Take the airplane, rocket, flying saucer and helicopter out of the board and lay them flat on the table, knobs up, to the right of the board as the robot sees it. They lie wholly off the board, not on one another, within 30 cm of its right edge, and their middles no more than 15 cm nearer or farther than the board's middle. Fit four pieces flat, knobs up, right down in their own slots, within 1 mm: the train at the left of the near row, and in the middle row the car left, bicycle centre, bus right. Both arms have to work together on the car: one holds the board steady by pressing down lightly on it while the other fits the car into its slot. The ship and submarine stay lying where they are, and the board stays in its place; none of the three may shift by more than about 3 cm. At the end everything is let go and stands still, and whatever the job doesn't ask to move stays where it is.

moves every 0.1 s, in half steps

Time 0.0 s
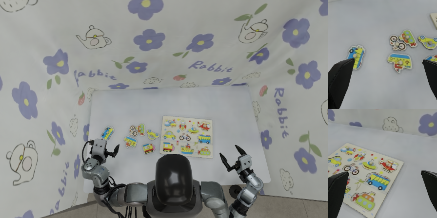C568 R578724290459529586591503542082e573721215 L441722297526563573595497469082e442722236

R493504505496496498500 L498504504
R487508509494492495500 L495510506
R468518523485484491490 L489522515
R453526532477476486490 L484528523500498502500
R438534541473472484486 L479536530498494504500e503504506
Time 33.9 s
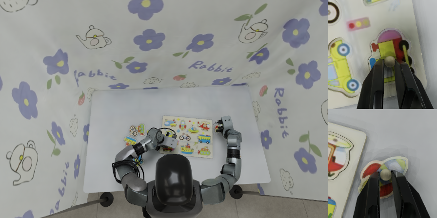C568 R585765328488583555598501521012e581718262 L513764299537592484466498406011e459719276

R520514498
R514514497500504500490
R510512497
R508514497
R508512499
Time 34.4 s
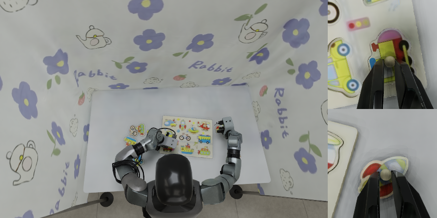C568 R587768328489583555598501519012e581718262 L513764299537592484466498406011e459719276

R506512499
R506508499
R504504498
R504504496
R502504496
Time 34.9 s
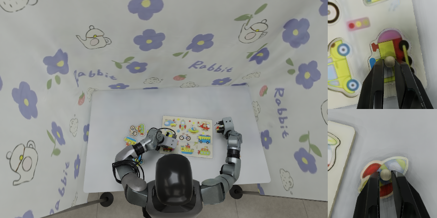C568 R588769328489582556598500519012e580718262 L513764299537592484466498406011e459719276

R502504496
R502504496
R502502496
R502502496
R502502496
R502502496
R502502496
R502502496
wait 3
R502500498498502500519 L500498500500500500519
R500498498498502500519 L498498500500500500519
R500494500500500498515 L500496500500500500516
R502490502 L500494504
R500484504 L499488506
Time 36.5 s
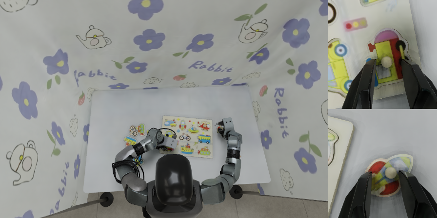C568 R588769327490583554598500518029e581719262 L512764298537591483465496406029e459719276

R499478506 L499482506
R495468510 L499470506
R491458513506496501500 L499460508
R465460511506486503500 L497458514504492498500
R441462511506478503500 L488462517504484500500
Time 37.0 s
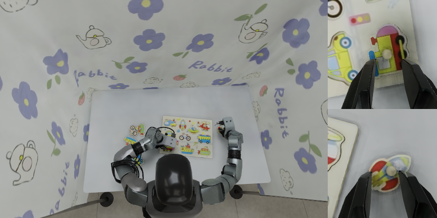C568 R588765326491584553598499519029e582717262 L511761299535592484468496405030e458717277

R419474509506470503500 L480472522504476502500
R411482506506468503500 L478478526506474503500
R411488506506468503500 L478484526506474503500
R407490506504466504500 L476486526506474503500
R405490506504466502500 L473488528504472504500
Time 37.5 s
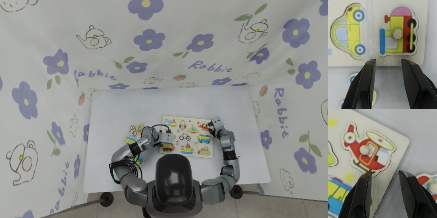C568 R570763325479584550591499541029e580719261 L504759303533594493490496401030e455716276

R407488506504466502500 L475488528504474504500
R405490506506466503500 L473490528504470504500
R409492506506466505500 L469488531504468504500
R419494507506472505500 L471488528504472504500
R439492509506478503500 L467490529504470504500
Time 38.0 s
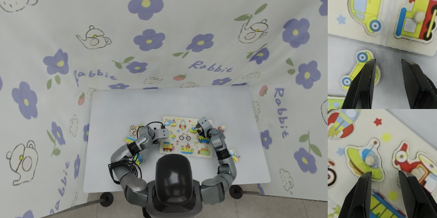C568 R553764324468584544581500559029e578720264 L498759308528596499511495401030e454716276

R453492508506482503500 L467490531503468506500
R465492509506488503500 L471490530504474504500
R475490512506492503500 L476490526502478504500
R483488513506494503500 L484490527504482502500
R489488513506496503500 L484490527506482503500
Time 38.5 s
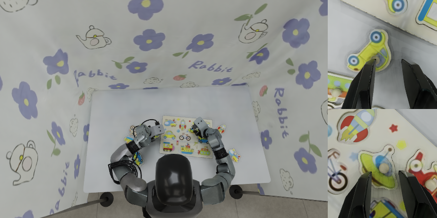C568 R549765323465584541577501563029e576721265 L491760311524597502530494405030e454715276

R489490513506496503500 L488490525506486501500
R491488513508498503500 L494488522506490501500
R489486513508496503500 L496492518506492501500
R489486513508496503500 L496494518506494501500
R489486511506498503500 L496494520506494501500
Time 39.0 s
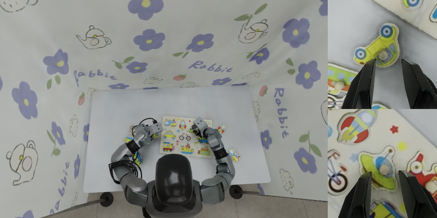C568 R549764324465584542577500564029e576721265 L489761314522598504538495408030e455715276

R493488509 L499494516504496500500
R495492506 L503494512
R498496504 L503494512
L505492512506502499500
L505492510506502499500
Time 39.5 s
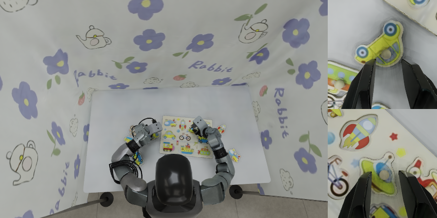C568 R548763325464583543576500564029e576721266 L488762314521598503540495408030e455716276

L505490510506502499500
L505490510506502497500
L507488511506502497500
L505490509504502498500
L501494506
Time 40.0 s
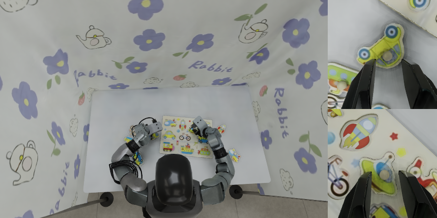C568 R548763325464583543576500564029e576721266 L489761315522597505539496408030e455716276

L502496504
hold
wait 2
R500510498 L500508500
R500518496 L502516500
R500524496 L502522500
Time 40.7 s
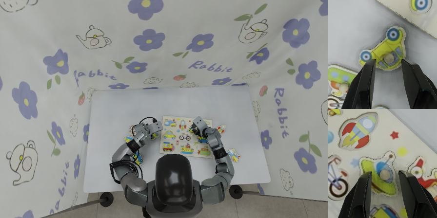C568 R548764325464583543577500564029e576721265 L489761316522597506539497408030e456716276

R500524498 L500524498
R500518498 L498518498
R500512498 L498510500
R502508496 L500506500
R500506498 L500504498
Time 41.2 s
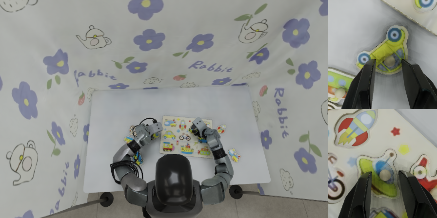C568 R548767325464583543577500564029e575722265 L489764315521598506539497408030e456717276

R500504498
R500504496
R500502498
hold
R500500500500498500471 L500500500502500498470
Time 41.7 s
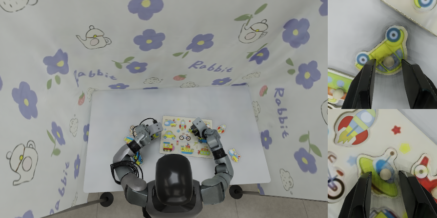C568 R548768324464583543577500564023e575722264 L489765315522597506539497408024e456718275

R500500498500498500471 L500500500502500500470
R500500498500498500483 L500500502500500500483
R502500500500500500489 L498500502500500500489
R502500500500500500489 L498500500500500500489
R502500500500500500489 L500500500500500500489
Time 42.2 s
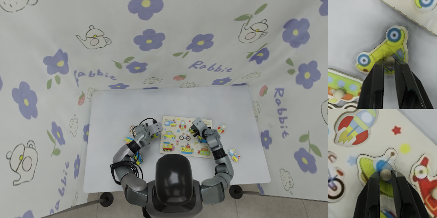C568 R548768324464583543576500565011e575722264 L489765315522597506539497408012e456718275

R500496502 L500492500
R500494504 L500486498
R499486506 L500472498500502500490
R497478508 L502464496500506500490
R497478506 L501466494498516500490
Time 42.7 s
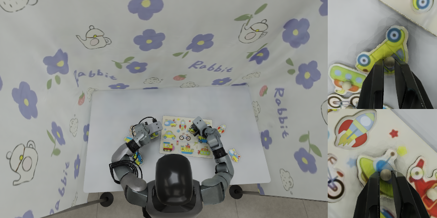C568 R548766325464583543576499565011e576721265 L489760316521597507538499407012e455715276

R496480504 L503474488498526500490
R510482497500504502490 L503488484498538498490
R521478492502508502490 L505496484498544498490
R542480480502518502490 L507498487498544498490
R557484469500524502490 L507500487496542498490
